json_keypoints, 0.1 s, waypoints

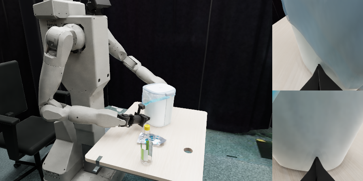R 437 41 53, 52 82 -25, 84 -54 -1, 0. L 514 226 60, 14 -96 -25, -99 -14 -2, 0. Camera 771 -1126 698, -32 88 -34, 94 34 0
{"right": {"points": [374.8, -56.9, 83.0, 428.6, 46.5, 52.7, 445.5, 35.7, 52.6]}, "left": {"points": [498.0, 341.1, 91.0, 504.4, 224.8, 60.2, 524.2, 227.5, 60.6]}}

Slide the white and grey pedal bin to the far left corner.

{"right": {"points": [394.6, -46.5, 86.3, 449.0, 57.0, 57.4, 465.8, 46.2, 57.3]}, "left": {"points": [499.0, 342.2, 87.6, 500.1, 225.5, 57.6, 520.0, 227.4, 57.7]}}
